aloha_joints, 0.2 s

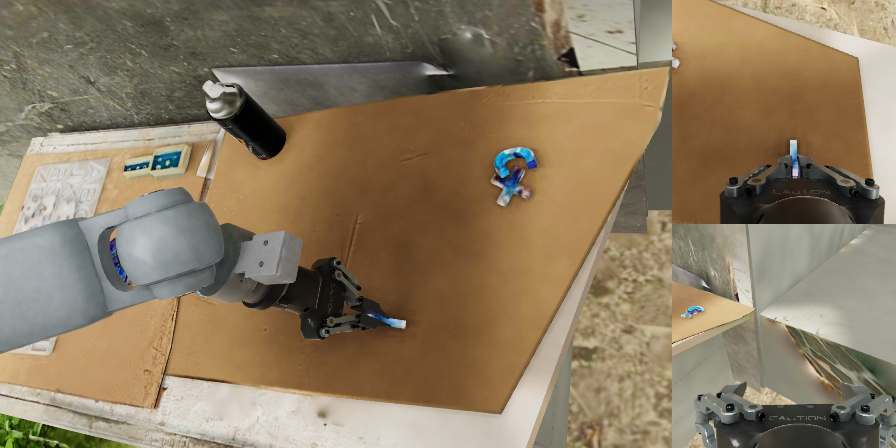R joints -108 44 86 87 30 -7 -71, 296 -557 223, 70 41 -58, 51 -86 1, 101. L joints 12 -36 56 -108 -20 39 34, 321 99 25, 1 -36 -93, -100 -4 0, 7. Camera 175 -202 704, 33 47 -82, 18 -88 -44
[0.201, -0.623, 0.981, -1.877, -0.349, 0.681, 0.593, 0.07, -1.880, 0.766, 1.499, 1.513, 0.532, -0.131, -1.237, 1.00]

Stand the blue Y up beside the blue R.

[0.201, -0.624, 0.982, -1.876, -0.350, 0.681, 0.592, 0.23, -1.880, 0.766, 1.499, 1.513, 0.532, -0.131, -1.237, 1.00]
